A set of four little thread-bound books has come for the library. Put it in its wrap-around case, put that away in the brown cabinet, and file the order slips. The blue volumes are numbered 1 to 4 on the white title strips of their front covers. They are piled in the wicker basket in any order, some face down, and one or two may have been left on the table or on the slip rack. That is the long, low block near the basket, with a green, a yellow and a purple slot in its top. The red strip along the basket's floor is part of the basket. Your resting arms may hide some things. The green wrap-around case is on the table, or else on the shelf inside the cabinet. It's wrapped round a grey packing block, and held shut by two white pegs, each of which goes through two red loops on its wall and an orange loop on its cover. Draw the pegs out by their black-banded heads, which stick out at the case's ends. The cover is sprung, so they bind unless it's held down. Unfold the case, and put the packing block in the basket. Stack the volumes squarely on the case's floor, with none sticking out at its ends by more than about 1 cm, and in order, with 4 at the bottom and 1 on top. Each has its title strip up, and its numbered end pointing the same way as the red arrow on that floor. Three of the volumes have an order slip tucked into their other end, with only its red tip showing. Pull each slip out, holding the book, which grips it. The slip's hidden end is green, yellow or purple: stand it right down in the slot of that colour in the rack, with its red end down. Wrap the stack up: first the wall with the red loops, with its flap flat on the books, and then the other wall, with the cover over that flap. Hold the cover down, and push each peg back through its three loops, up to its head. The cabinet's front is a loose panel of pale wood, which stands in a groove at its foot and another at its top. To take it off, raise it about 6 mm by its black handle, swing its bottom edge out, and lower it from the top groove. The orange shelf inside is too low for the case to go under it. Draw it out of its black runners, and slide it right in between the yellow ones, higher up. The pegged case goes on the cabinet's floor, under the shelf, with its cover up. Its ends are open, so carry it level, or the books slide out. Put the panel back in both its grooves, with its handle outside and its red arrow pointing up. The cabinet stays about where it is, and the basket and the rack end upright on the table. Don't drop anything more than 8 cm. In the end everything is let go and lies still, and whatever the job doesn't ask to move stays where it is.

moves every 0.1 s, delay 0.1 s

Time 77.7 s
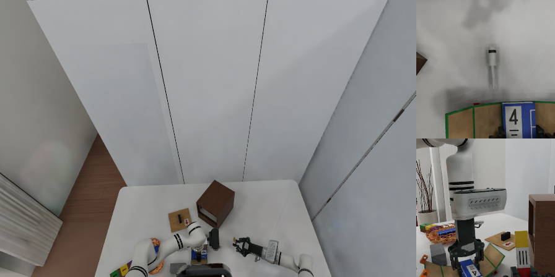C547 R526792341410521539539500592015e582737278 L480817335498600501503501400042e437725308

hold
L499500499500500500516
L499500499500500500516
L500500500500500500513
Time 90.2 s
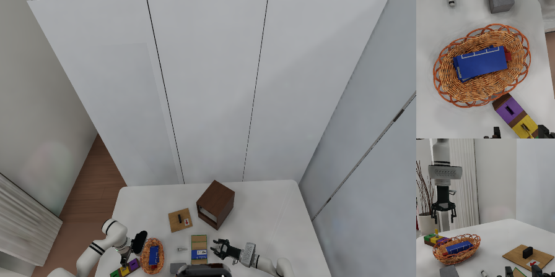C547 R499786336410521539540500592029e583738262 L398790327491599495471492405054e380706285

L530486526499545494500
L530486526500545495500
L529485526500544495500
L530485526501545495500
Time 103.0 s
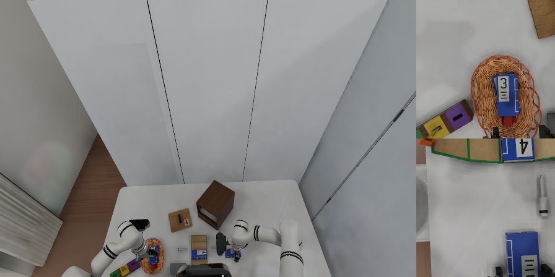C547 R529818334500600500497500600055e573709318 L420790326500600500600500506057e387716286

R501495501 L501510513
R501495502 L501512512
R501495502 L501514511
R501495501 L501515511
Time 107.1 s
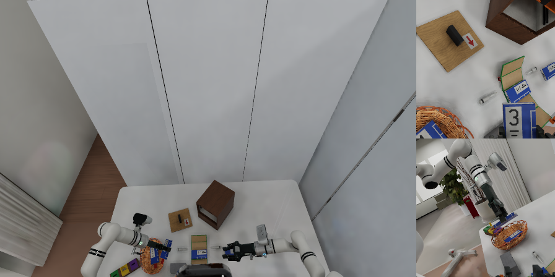C547 R509770322402518497506544589032e594726279 L446779332562579503572445458042e386720277

R468485492493501520500 L542469494514512471490
R470493496497500508500 L541469494514511471490
R483498499 L541468495516510470490
R494501500 L542466495517509470490
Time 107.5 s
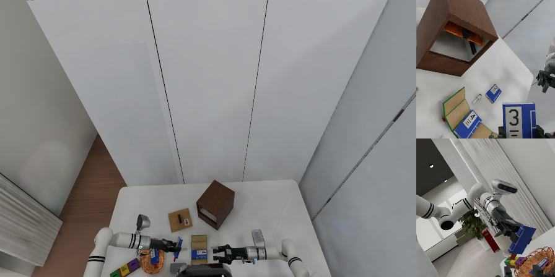C547 R499765320400500497498550587032e586733281 L462767330588546504537436433042e392728274

L542466494517507470490
L542465495518505470490e538525503
L534472496515504476490e534520505
L527478496511503482490
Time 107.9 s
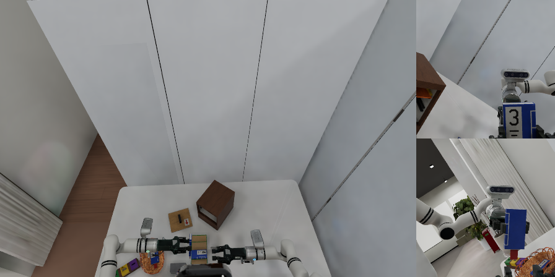C547 R499766320400500497498550587032e585734280 L477755328600509504508446416042e403736274

L514487498505502490490
L505494499501501496490
L500497500
L500497500
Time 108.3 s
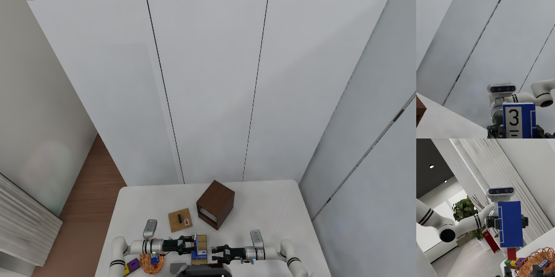C547 R498766320400500497498550587032e585734280 L481753328600500503503450414042e407738276

L500498500
L500498500
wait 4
R491499500
R482498501500500499500
R469496501500500498500
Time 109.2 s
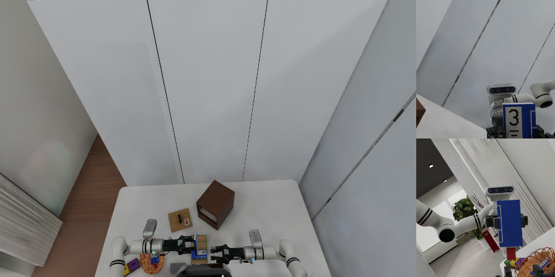C547 R495765320400501497498550586032e584734280 L481752328600500503502450413042e407738276

R462496502501500497500
R470497501
R481499501
R486500500
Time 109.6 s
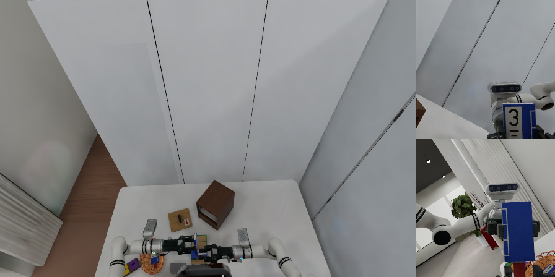C547 R483765321400504497500550587032e582736280 L481752328600500503502450413042e407738276

R485499499
R491500499500500500474
R496499500500500500474
R500499500500500500485
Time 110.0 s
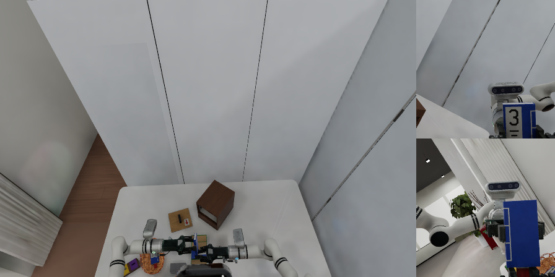C547 R479765320400504497499550587015e581737280 L481752328600500503502450413042e407738276

R500500500500500500493
R500500500500500500493
R500500500500500500493
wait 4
R501508496
R501515491
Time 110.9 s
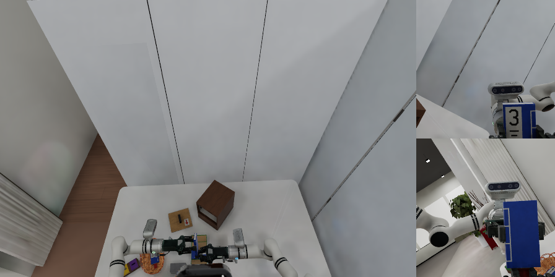C547 R479765320400504497499549587015e580737279 L481752328600500503502450413042e407738276

R501519488
R501519489
R501519489
R501519488
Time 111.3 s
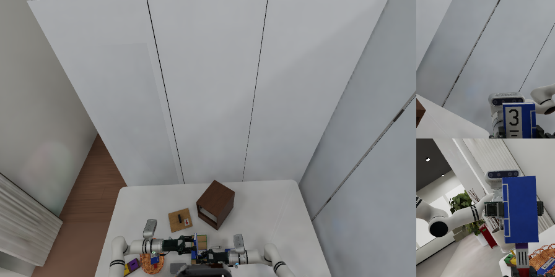C547 R480773316400504497500549587015e578739278 L481752328600500503502450413042e407738276

R500511492
R499503497
hold
hold
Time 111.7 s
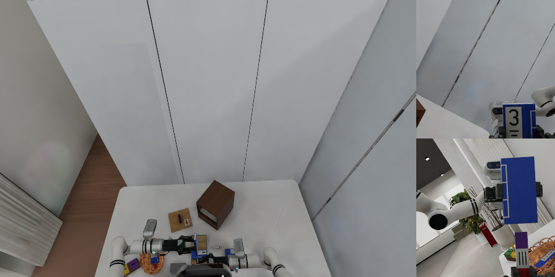C547 R480777314400504497500550587015e576740277 L481752328600500503502450413042e407738276

hold
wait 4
R503499500
R506499500
R509500500
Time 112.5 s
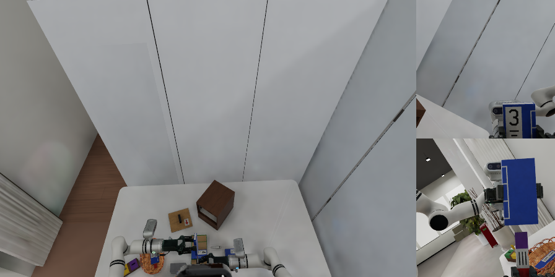C547 R480776314400503497499550587015e576739277 L481752328600500503502450413042e407738276

R510501501
R517503504501502499490 L500507501502500507490
R525504506503503498490 L501515502504501514490
R540512519509508495490 L500528504508502525490
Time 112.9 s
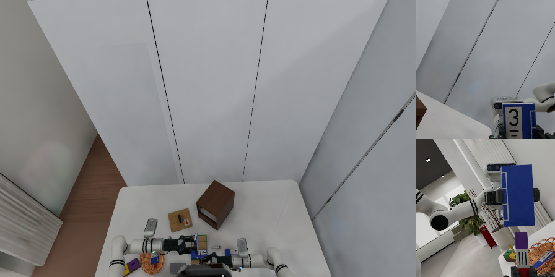C547 R486776315400504499501547588015e579738277 L481754328600509502506453412042e406738276

R550519530515512492490 L499536505510502533490
R555523535516514490490 L497538507511503535490
R554523533516514490490 L497539507510505535490
R554522534516514489490 L498538508510507535490
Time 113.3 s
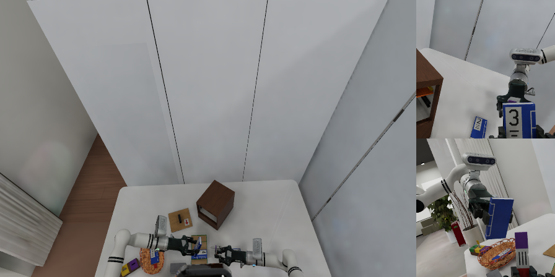C547 R507784329403514520523523595015e583736275 L481770329584554501520470407042e402734279

R553521533516513489490 L498535509510508534490
R543517527512510491490 L498534509509509534490
R530512519508507493490 L499533509508511534490
R514504510505503497490 L500533509507513534490
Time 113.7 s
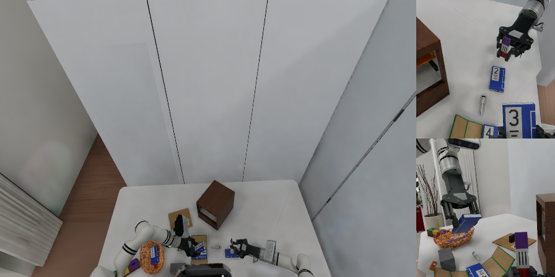C547 R524791340410521538539501592015e585735276 L480786331548588499518489402042e408728294

R506502503 L501532509505513534490
L502532508504512531490
L505531507503511528490
L504527503502507516490
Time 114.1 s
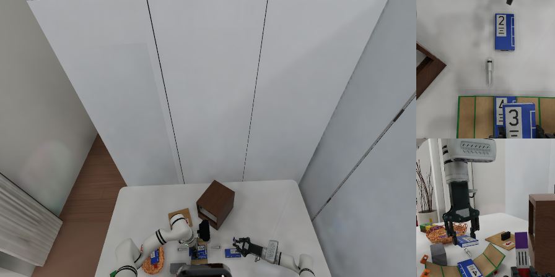C547 R526792341410521538539500592015e585735278 L479800334504600499505499400042e425723308

L506522501501504505490
L501513501
L501504500e500497502
Le498496503
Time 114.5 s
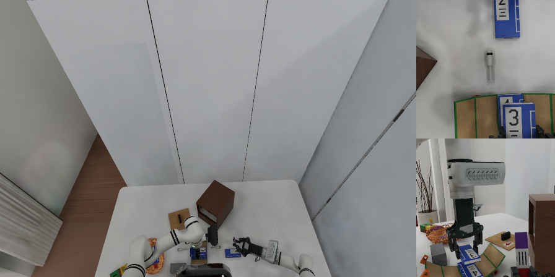C547 R526792341410521538539500592015e585735278 L480806334500600499502499400042e433722310

hold
L500500502
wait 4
L500513501501499500490
L500527501
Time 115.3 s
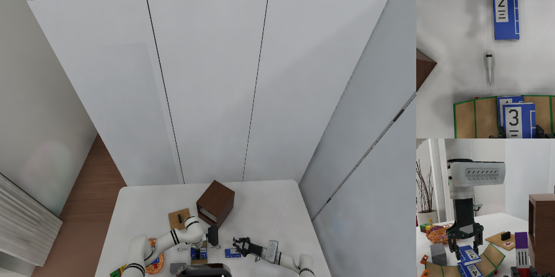C547 R526792341410521538539500592015e585735278 L480807335500600501502501400042e433722310

L500525498
L501516497
L502508499e502496503
L500503499e501495504
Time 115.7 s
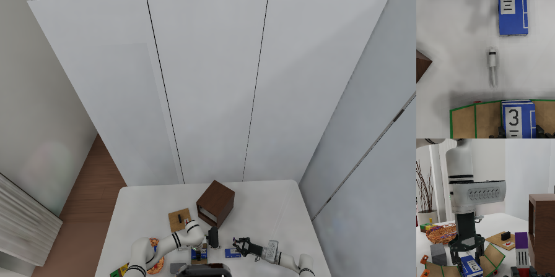C547 R526792341410521538539500592015e585735278 L480815335500600501502501400042e434724309

hold
hold
hold
L500501499500499501519
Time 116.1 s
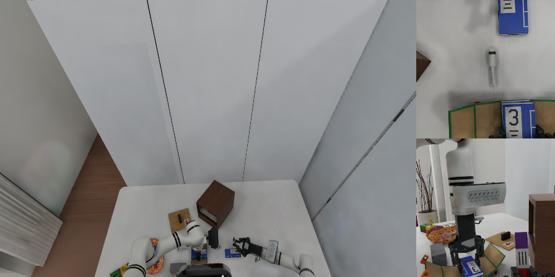C547 R526792341410521538539500592015e585735278 L480815335500600501503501400042e434723309

L500500499500499501519
L500500499500500500515
hold
hold
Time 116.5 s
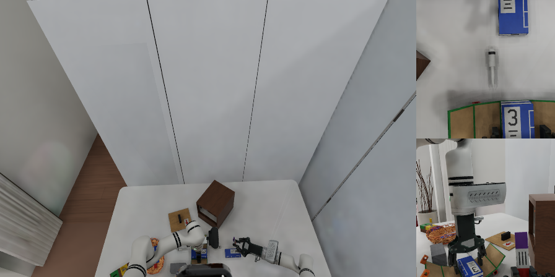C547 R526792341410521538539500592015e585735278 L480815335500600501503501400059e434723310

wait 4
L500497500
L500494500
L500492500
L500491500
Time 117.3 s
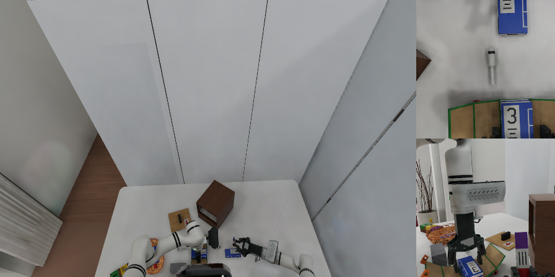C547 R526792341410521538539500592015e584735277 L480813334499600501504501400059e434722310

R488500500 L501483501e496486510
R476500499 L500475501e494482513
R458502497 L491461505497485499461
R448503497 L482452507493469498461
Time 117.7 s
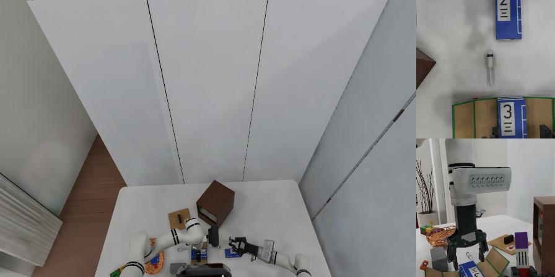C547 R516791341410521538539500592015e582737273 L480803334501600498513498401048e431717314

R442502497 L475450511490461499473
R443502498 L474451510488458499492
R442501498 L473452510487456501500
R441501498 L473452509486456503500
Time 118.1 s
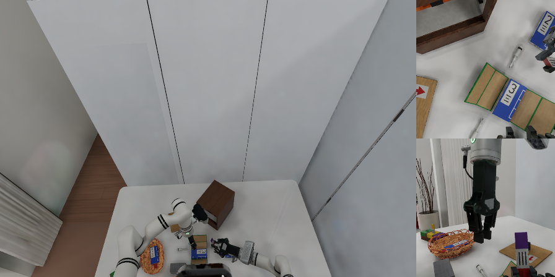C547 R493791340410521538539500592015e575741267 L470783338507598484568483429022e425709317

R441501498 L480461507489466503500
R440499499 L485470506492476502500
R452498500 L493484503496488501500
R463498500 L498494502499497500500
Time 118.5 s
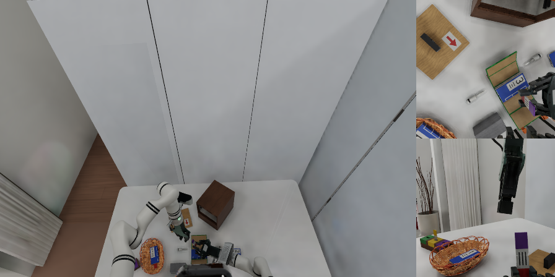C547 R470791339410521538539500592015e565745267 L463772340512596476590479461022e423703320

R482500500 L503506499
R493500499 L504513498
L504517497
Re508498505 L503517498
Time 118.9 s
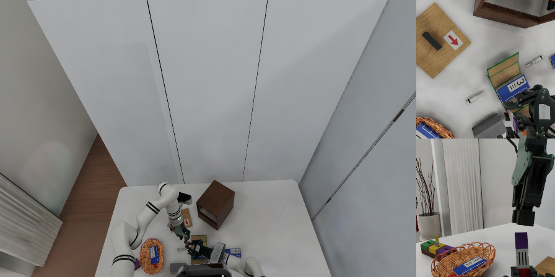C547 R466791339410521538539500592015e562745268 L464775340512596476590479461022e423704319

Re510498506 L503517498
R504502503 L503518498
R502502501 L503511498500500500479
R499501498 L501504499500500500479
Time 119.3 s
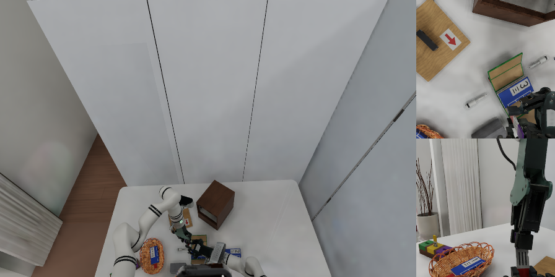C547 R466792339410521539539500592015e563745269 L465781339512596475590479461011e424707318

L501500500500500500489
hold
hold
hold
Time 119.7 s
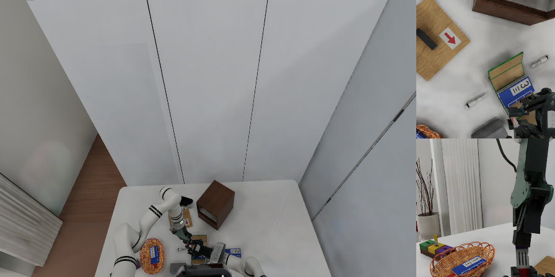C547 R466792339410521539539500592015e563745269 L465781339512596475590479461002e424707318

hold
hold
hold
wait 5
R500500500500500500516
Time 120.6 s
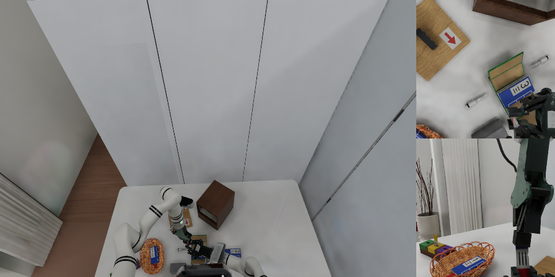C547 R466792339410521539539500592015e564745269 L465782339512596475590479461002e424707318

R500500500500500500516
R500500500500500500513
L499500498
hold
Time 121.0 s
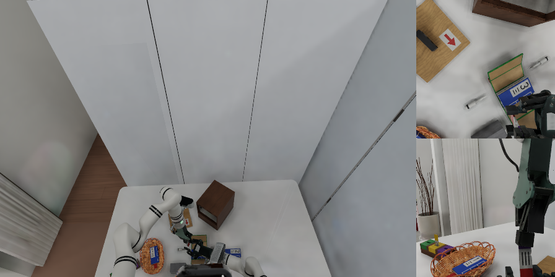C547 R465792339410521538539500592029e564745269 L466781339512596476590479461002e424707318

hold
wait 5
R505499498
R510498496
R513498494
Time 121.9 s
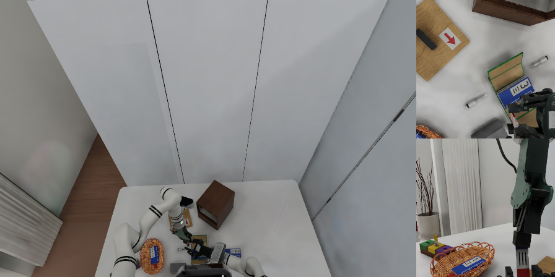C547 R467791339410521539539500592029e566744268 L466781339512596476590479461002e424707318

R514498494
R520499495499499492525 L486501497501503501499
R526501497498498485525e552479514 L473502494502507501499
R546503502499497473516e578448555 L450504489503511503499
